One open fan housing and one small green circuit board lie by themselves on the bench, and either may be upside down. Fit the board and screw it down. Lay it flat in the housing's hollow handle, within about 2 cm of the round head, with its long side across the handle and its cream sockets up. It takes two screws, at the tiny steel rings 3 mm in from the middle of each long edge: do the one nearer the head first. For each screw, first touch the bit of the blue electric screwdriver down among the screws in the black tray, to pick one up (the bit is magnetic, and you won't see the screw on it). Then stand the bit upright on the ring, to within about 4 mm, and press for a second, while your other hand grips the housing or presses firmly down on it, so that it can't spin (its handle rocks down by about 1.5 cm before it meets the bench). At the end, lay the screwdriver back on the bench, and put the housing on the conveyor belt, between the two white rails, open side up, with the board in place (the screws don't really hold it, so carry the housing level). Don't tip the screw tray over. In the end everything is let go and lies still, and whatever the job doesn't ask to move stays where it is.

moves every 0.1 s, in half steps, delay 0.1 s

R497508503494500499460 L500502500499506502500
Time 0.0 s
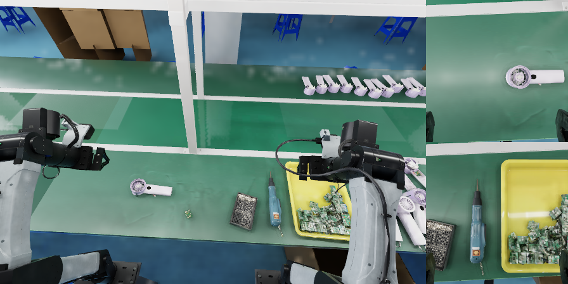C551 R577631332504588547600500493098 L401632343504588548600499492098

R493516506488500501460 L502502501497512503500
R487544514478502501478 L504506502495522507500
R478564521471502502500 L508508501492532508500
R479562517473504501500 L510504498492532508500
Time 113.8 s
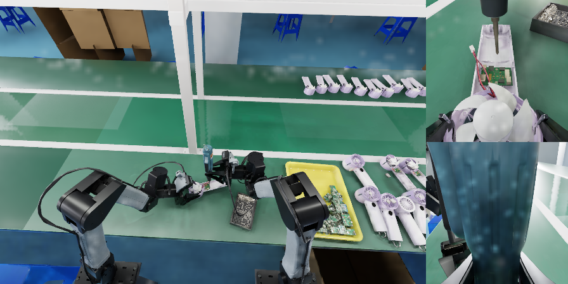C551 R492667352400502505505503600030 L483698349587541526529499404063

R497498497
R497500497
R497500497
hold
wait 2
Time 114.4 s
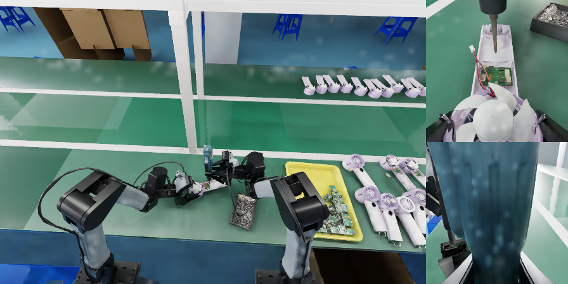C551 R491666352400501505505502600030 L483698349587541526529499404063

hold
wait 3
R501502503
R499504502
R500510500
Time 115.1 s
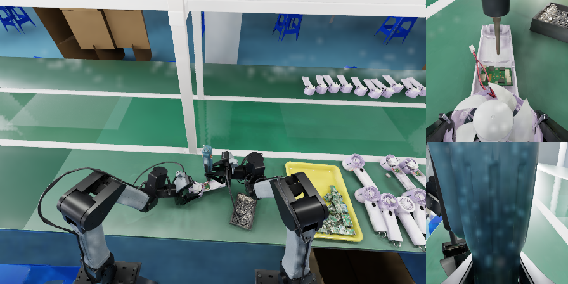C551 R491667352400501505505502600030 L483698349587541526529499404063

R500516500
R500518500
R499522502
R499522502
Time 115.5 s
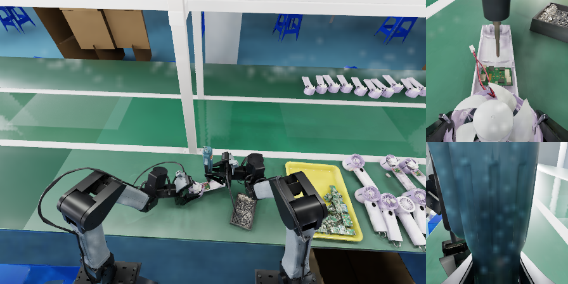C551 R491668351400501505505502600030 L483698349587541526529499404063

R500520500
R498518499
R500514500
R499510502
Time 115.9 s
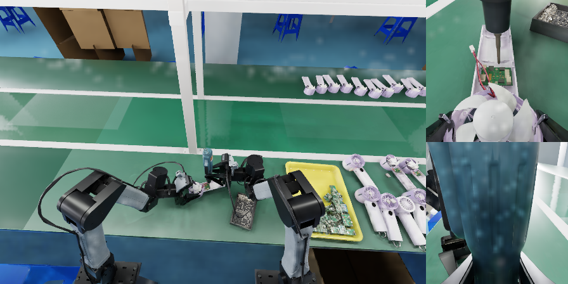C551 R491670351400501505505502600030 L483698349587541526529499404063

R499510502
R499508502
R499508502
R500508500
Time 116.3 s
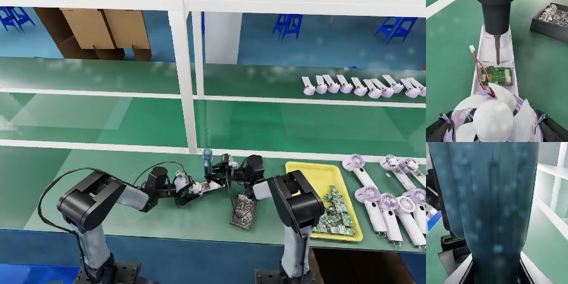C551 R491670351400501505505502600030 L483698349587541526529499404063

R500508500
R500508500
R499508502
R499508502
R499508502
R499506502
R500506500
R499504502
R500504500
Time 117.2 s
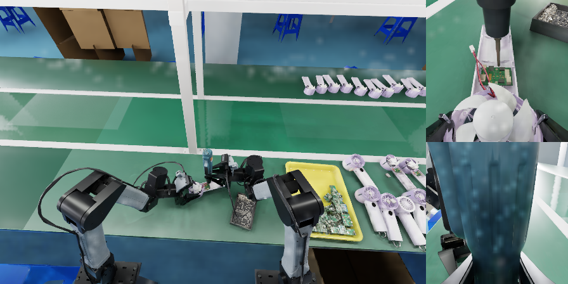C551 R491671351400501505505502600030 L483698349587541526529499404063

R500504500
R500504500
R500504500
R500504500
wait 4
R500504500
R500506500498500499490
R500512500495500498490
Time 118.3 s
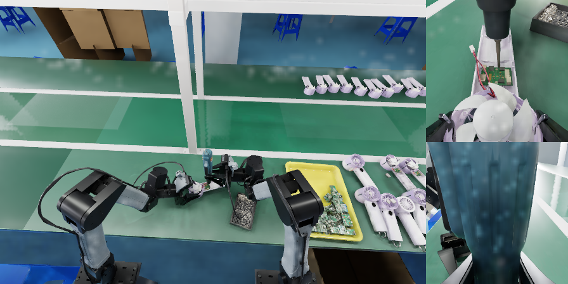C551 R491671351400501505505502600030 L483698349587541526529499404063

R501520498490500498490
R501524498486500496490
R502530496483500495490
R502540495477500492490
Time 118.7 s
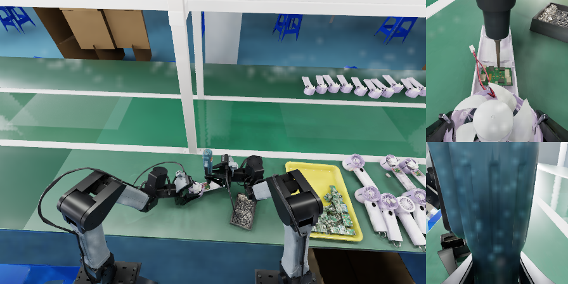C551 R491671351400501505505502600030 L483698349587541526529499404063

R503552493472500490490
R502562490465500489490
R503572488460500487490
R503574488460500487490
R504576486458500486490
R504576486458500486490
R504576486458500486490
R504576486458500486490
R504574486458500486490
R504574486460500487490
R504574486460500487490
R504574486460500487490
R504574486460500487490
R504574486460500487490
R504572486460500487490
R503570488460500487490
R505568489462500488490
R504554491469500491490
R503542493477500492490
R502524496485500495490
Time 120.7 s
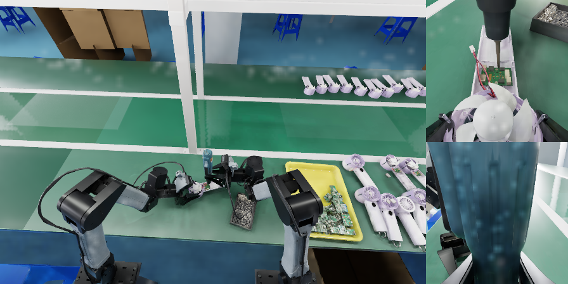C551 R491671351400501505505502600030 L483698349587541526529499404063

R500508500495500498490
R499504502496500498490
R499498502500500500490
hold
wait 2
